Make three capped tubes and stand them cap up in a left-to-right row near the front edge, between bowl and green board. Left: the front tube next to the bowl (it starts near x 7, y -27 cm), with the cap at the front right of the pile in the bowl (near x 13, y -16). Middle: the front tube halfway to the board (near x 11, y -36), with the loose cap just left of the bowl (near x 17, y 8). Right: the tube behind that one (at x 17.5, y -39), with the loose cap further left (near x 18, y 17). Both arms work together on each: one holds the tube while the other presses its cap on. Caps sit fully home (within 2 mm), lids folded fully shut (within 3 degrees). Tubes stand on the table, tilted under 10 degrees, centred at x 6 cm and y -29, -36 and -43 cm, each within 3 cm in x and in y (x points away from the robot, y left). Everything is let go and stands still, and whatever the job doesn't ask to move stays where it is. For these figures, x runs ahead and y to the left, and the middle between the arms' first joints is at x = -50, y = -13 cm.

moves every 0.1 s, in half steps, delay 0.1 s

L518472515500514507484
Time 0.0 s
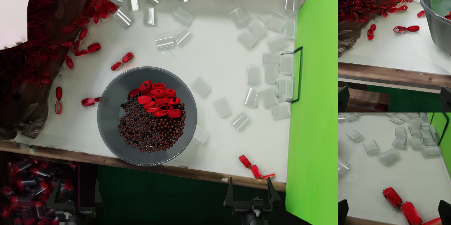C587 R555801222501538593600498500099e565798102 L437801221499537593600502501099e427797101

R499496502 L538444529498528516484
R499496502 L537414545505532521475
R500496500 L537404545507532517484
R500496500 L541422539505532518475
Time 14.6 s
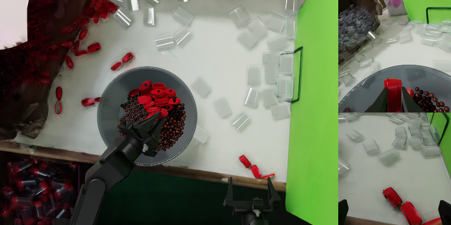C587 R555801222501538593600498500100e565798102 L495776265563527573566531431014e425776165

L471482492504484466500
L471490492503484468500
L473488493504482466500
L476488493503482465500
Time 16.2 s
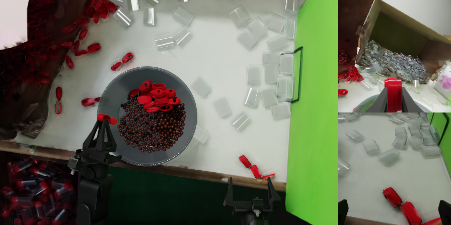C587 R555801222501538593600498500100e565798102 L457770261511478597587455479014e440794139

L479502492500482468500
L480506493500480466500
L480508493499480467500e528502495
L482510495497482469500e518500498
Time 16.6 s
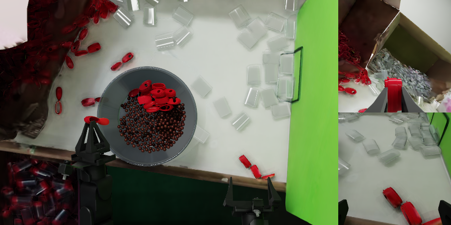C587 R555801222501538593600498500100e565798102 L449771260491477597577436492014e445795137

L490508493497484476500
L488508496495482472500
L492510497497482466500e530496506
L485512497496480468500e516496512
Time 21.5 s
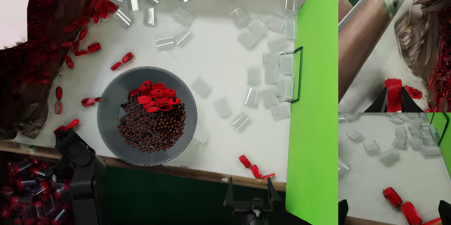C587 R555801222501538593600498500100e565798102 L420813253437561548465422552014e448787154

L504504501
L504502501
L504500501
L504500501
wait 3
L504506501
L504512501
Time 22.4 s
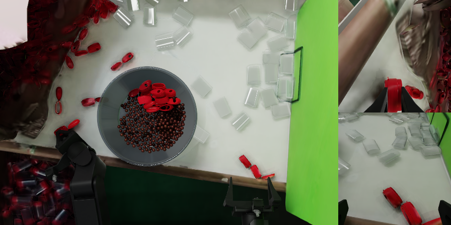C587 R555801222501538593600498500100e565798102 L420814253437561548465422553014e448787154

L506514499
L504516498
L504516498500502500500e477502494
L502518497e475502494
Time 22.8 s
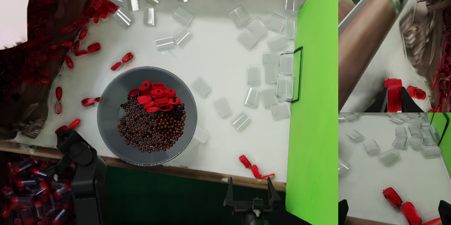C587 R555801222501538593600498500100e565798102 L422815253437561549464422552014e448787154

L500500500500500500500
L500500500500500500500
hold
hold
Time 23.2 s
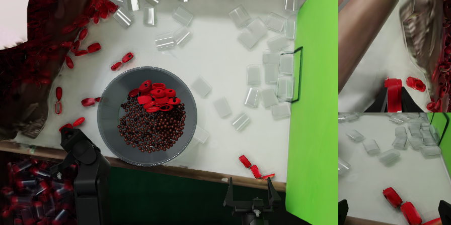C587 R555801222501538593600498500100e565798102 L424815255438560550466422552014e446787154

L498504496
L497502498498500499514
L497498500
L503498495
L512496494501500498494
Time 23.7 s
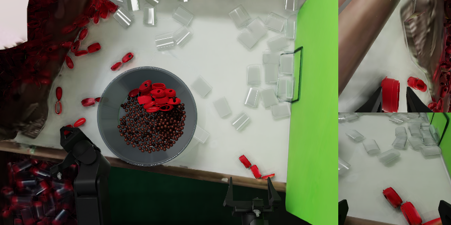C587 R555801222501538593600498500100e565798102 L424815254438561550466422553026e446787154

L517498490501500498494e492506490
L521494488e492508487
L516494484
L505490479
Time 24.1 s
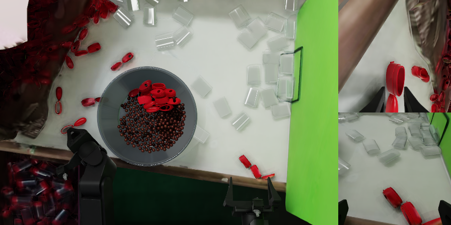C587 R555801222501538593600498500100e565798102 L428815253440562551466423553020e446788153

L504482483503504502507
L502474487502512504507
L495464489500522507507e451506483
L483452493500530510500e428502484
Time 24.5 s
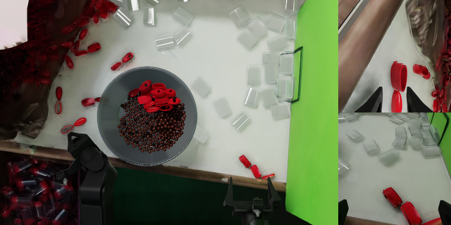C587 R555801222501538593600498500100e565798102 L431813250442562553469424557027e444789150

L462448495501532516500
L471452496501532513500
L484464498501534513500
L487472498501534516500
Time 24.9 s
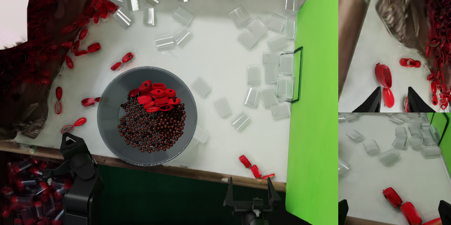C587 R555801222501538593600498500100e565798102 L427806250452560564490424564029e430788149

L485484497500534517500
L485492497500534517500
L486492500499534519500
L487490501499534519500
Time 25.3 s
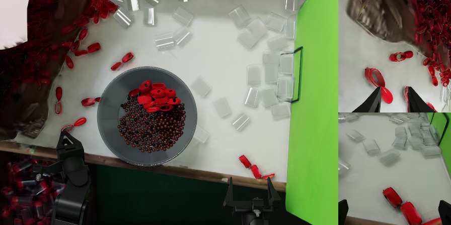C587 R555801222501538593600498500100e565798102 L426804251464557574514425564029e415784148

L488488504501534520500
L488486504501534520500
L488484506499534519500e440460502
L485484507502532518500e444460502
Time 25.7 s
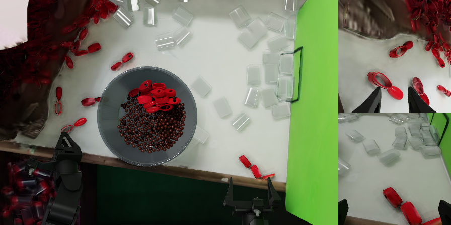C587 R555801222501538593600498500099e565798102 L425805251477556580539430560029e401777147

L491488506501532516500
L489492502499534519500
L484490506499534519500
L482494505499534519500
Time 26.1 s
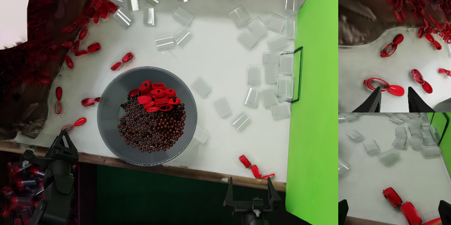C587 R555801222501538593600498500099e565798102 L425803252493554584560435547029e391768148

L479498502498532520500
L476504500495530521500
L478502504496530519500
L477502505499530519500
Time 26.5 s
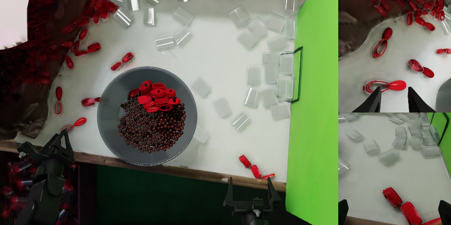C587 R555801222501538593600498500099e565798102 L425803253509555583577444530029e383759150

L475504504498528520500e479470502
L473508500495528521500
L479506502497530518500
L473504503499530519500
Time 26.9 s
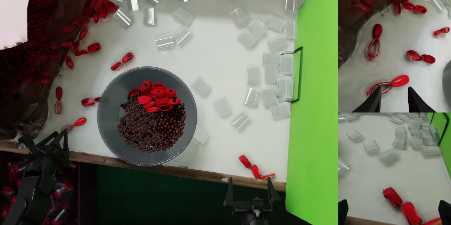C587 R555801222501538593600498500099e565798102 L425803254522558578588454509029e380752151

L469506503499526519500
L469508503498526520500
L476508503498528520500
L475508504501528520500
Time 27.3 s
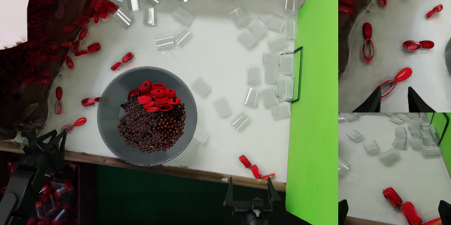C587 R555801222501538593600498500099e565798102 L424804254533562571593465486029e378747154

L478510504499528519500
L478512504499528519500
L479510505502528518500
L479510505501528520500
